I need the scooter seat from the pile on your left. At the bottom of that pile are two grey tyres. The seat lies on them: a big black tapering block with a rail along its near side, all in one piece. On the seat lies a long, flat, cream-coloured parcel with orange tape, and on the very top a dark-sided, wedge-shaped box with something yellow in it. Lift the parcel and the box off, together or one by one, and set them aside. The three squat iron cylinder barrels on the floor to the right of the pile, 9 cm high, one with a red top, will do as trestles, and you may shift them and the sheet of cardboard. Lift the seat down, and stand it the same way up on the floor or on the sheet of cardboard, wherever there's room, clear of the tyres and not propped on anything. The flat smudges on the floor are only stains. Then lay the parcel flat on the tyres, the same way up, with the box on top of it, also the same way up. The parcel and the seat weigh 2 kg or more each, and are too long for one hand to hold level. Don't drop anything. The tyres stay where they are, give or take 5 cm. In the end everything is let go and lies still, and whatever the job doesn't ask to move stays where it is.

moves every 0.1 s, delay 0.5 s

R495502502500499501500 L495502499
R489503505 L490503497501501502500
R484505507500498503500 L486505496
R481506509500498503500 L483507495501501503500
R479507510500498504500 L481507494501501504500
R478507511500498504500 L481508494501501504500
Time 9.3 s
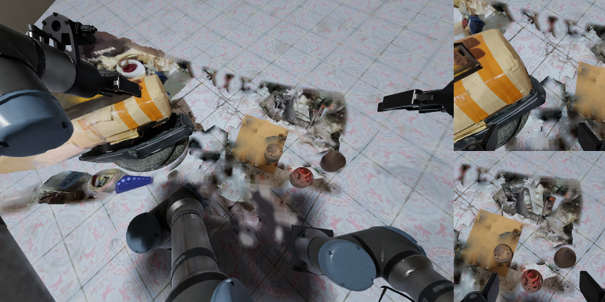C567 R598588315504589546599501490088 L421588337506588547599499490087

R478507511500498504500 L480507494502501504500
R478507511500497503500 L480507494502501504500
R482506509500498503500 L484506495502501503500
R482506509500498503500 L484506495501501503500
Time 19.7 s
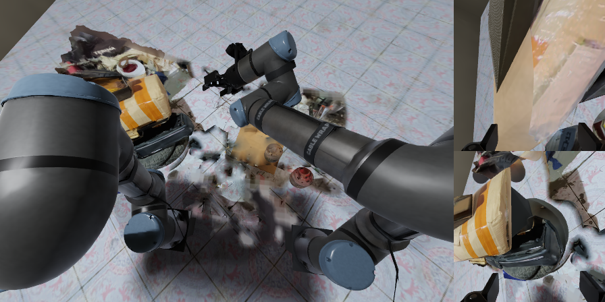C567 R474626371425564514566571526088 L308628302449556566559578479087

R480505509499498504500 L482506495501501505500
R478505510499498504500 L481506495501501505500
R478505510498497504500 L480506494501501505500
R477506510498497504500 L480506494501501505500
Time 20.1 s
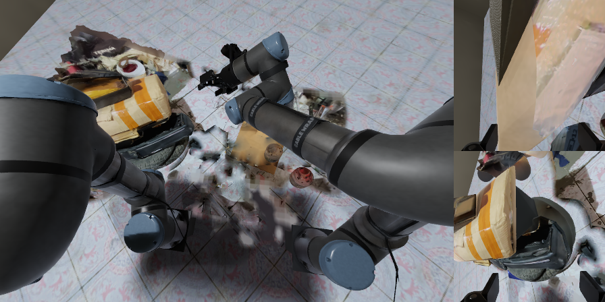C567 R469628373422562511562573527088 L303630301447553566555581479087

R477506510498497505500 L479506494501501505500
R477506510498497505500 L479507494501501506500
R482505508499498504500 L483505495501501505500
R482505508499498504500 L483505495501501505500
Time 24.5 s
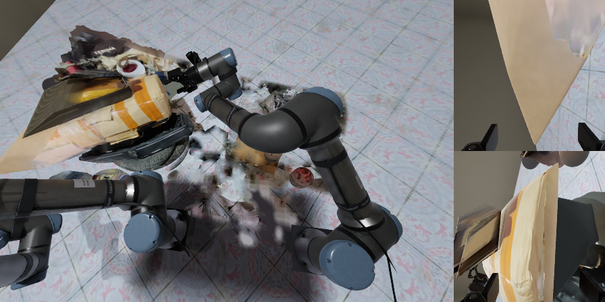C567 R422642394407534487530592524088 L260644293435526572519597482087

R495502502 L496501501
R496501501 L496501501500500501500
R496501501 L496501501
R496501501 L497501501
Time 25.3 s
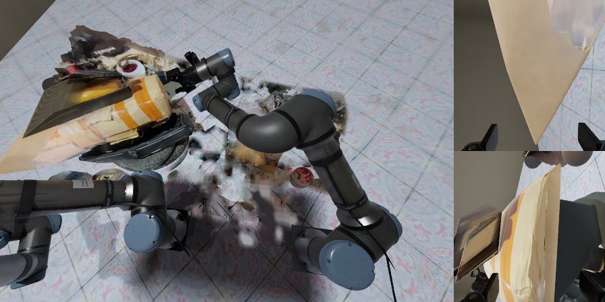C567 R420643395406532486528593525088 L258645293435524572517597483087

R497501501 L498501501
hold
hold
hold
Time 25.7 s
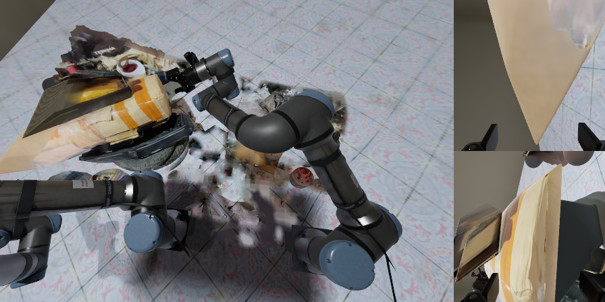C567 R419643395406532485528593524088 L257645293435524572517597483087

hold
hold
hold
hold
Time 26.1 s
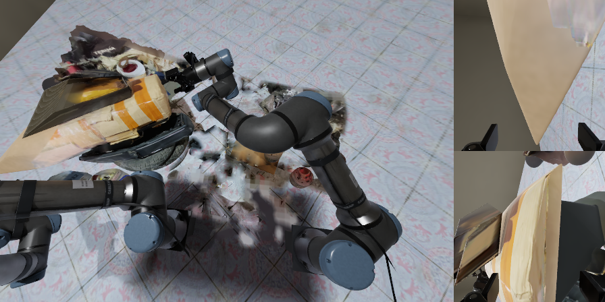C567 R418643396406532485527593524088 L257645293435524572516597483087

R495502499 L497501504
R489504498 L493502508
R484506497 L490503512
R481507497 L487504515
R479508497 L486505517
R478508497 L485505517
R477508497 L485505518500500501500
R477508497 L485505518
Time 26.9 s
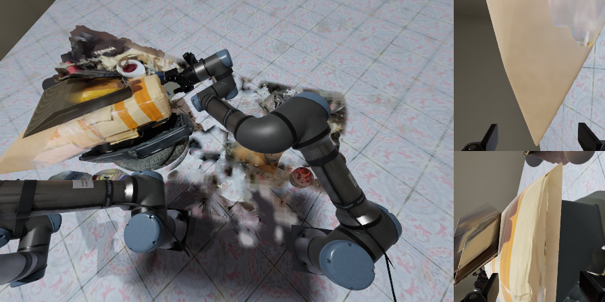C567 R416644395406532485527593524088 L255646295435524572517597483087

R482506498 L488504514
R482506498 L488504514
R481506498 L488504515
R480507498 L487504516
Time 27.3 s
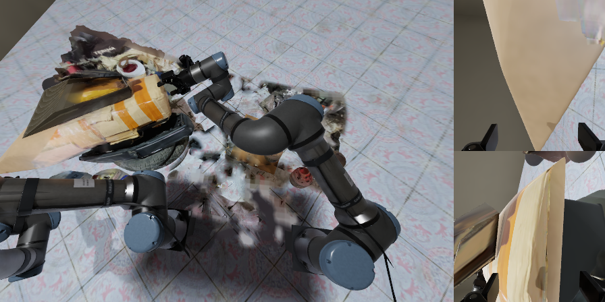C567 R411646394406532485527593524088 L252647298435524572516597483087

R478508497 L486505517
R479508497 L486505517
R484506498500500501460 L490503512500499500460
R490504499500500501460 L493502508500499500460
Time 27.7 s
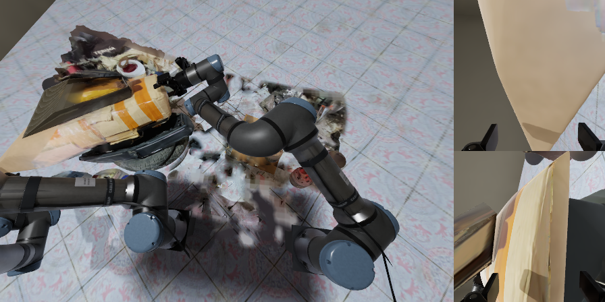C567 R407647394406532485527593524088 L249648302435523572516597483087

R494502500500500501460 L496501505500500500460
R497501500 L498501502
R498499499500500500460 L499500501500500500460
R499497499500500500460 L500499501500500501460
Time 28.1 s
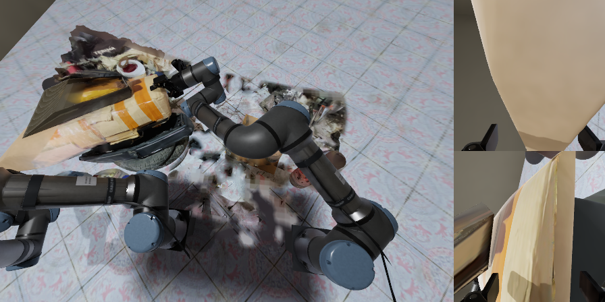C567 R401649393406531485527593524088 L246649306435523572516597483087

R499497499500500500460 L500498501500500501460
R500497499500500500460 L501499501500500501460
R500497499 L501499501500500500460
R500497499
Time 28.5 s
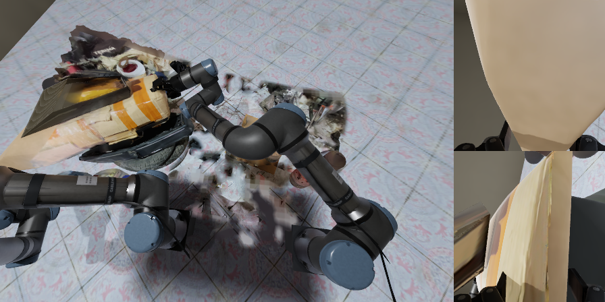C567 R400650393406531485527593523068 L245650307434524572516597483060

R500497499
R500497499
R500497499
R500491499 L502494500
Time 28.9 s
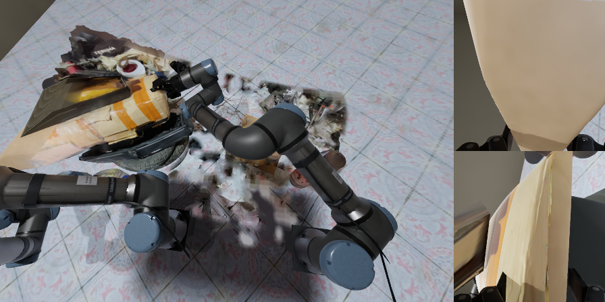C567 R400650393406531485527593523068 L244650307434523572516597483057

R501485498 L503488499
R502480497 L504482498
R503475497 L505477498
R504473496 L505475498
R504472496 L505475498
R504471496 L506474498
R504471496 L506474498
R504476497 L505479498
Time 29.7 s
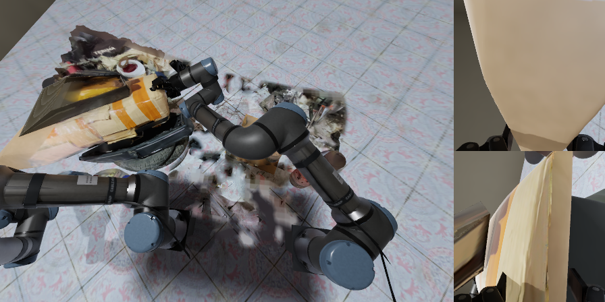C567 R400648393406531485527593523068 L245647307434523571516597483057

R503479497 L505481498
R503481497 L504484499
R502485498 L503488499
R502488498 L503491500
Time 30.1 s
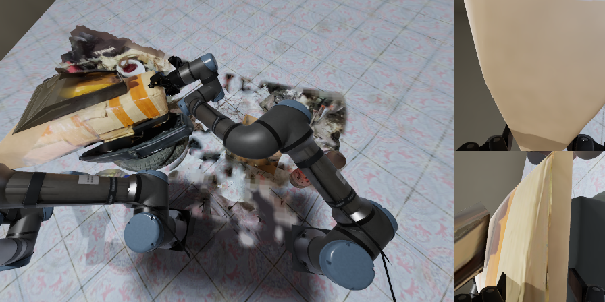C567 R401642392406531485527593523068 L246641306434524571516597483057

R501491498 L502494500
R501493498 L502496500
R501495499 L502497500
R501495499 L502498500
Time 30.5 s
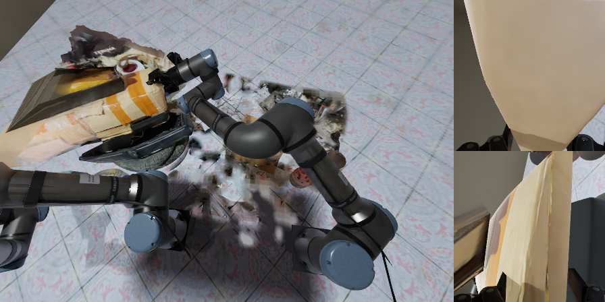C567 R402638392406531485527593523068 L246637306434524571516597483057

R501496499 L502498500
R501496499 L501499501
R500496499 L501499501
R500495499
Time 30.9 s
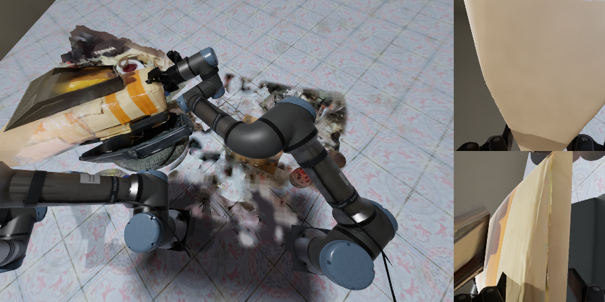C567 R402637392406531485528593523068 L247636305434524571516597483057

R500495499
R500496499
R500495499
R500495499
R500495499
R506494497 L505498502
R511492495501501501490 L509496504500502500490
R517490493 L512495505
R520488492502502501490 L515494506500503500490
R522488492 L516494507501503500490
R523487491502502500490 L516494507501503500490
R523487491 L517494508501503500490
R523487491501502500490 L517494508501503500490
R519489493 L514495507
R519490493501502500490 L514495506500503500490
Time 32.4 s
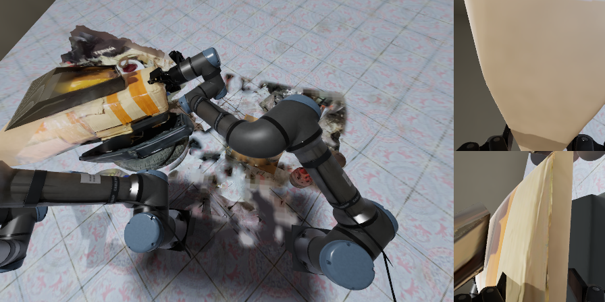C567 R405636390406531486528593523068 L249635306435523572516597483056

R519491493501502500490 L514495506
R521491492501503501490 L515495507500503500490
R522491492501503501490 L516495507500503500490
R523491491501503501490 L517495508500503500490
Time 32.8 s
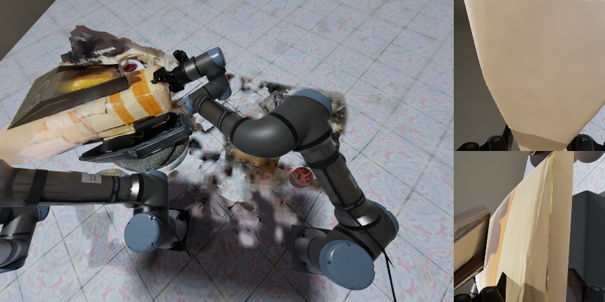C567 R411634389406532488528593523068 L252634308437523574516597483056

R524490491 L518495508500503500490
R524490491501503500490 L518495508501503500490
R524490491 L518496508501503500490
R520491492 L515496507501503500490
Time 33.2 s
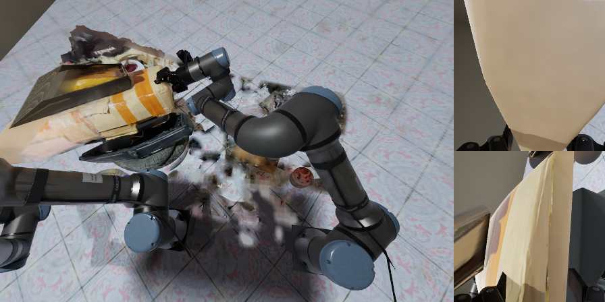C567 R416633387406532490529593523068 L256633309438523575515597483056

R520492492501502500490 L515496507500503500490
R520493492501502500490 L515496507500503500490
R521493491501503501490 L516496507500503500490
R523493491501503501490 L517496507500503500490
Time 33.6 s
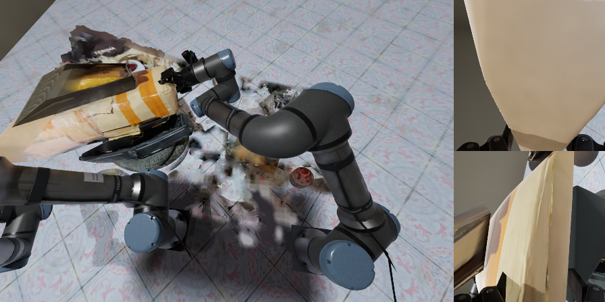C567 R420632385405532492529593522068 L259633311440523576515597483056

R523493490501503501490 L518496507500503500490
R524493490 L518497508500503500490
R524493490500503500490 L519497508500503500490
R524494490 L519497508500504500490
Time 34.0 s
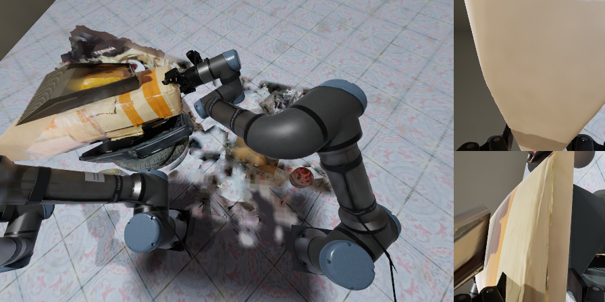C567 R426631383405532494530593522068 L263632313441523578515597483056

R520494492 L516497507500503500490
R520495492500502500490 L516497507500503500490
R520495492501503500490 L516497507500503500490
R522495491 L517497507500503500490
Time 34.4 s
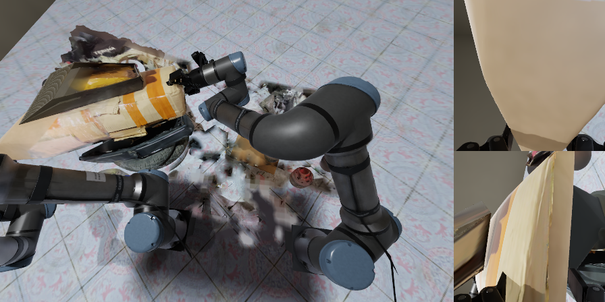C567 R431630381405532496530593521068 L266631314443523579514597482056

R523495490501503501490 L518497507500503500490
R524496490501503501490 L519497508500503501490
R524496490500503501490 L519497508500503501490
R524495490 L519497508500503500490
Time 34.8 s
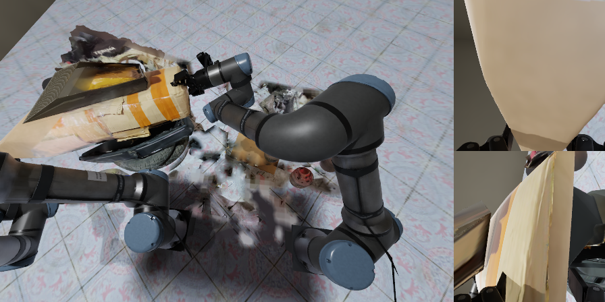C567 R435630379405532498531593521068 L270631316445523580514597482056

R524495490500503500490 L519497508500503500490
R520495491 L516498507500503500490
R520496491 L516498507500503500490
R520496491501502500490 L516499507500503500490
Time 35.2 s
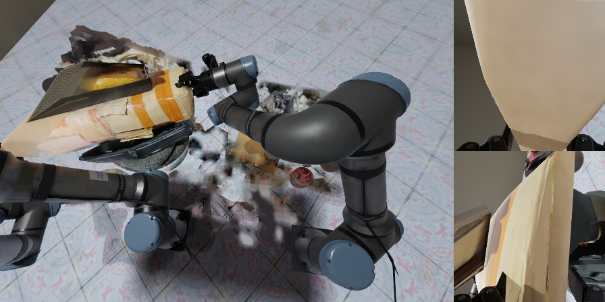C567 R441630377405532500531593520068 L274630318447523581513597482056

R522497490501503500490 L518498507500503500490
R523497490501503501490 L519498507500503500490
R524497490501503501490 L519498508500503500490
R524497490500503501490 L519498508500504500490
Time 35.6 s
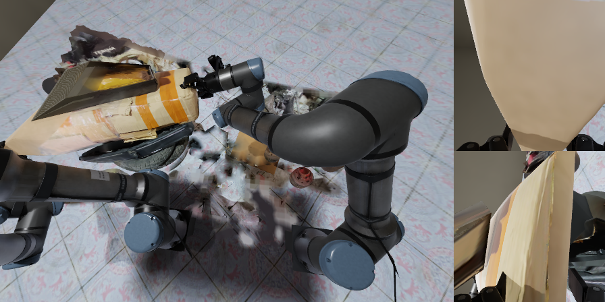C567 R446629375405532502531593519068 L277630319448523582513597481056

R524496489 L519499508500504500490
R524496489500503500490 L520499508500504500490
R519496491 L516499506
R519497491 L516499506
